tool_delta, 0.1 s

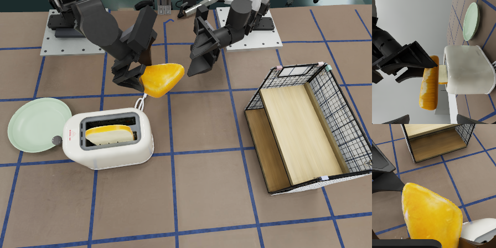R -80 476 345, 69 72 -13, -20 2 -98, 66. L 48 479 396, -85 0 -52, -2 100 4, 74. Camera 702, 6 91 41, 100 -6 0

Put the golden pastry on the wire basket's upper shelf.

R500500500500500500497 L503497528498500502500
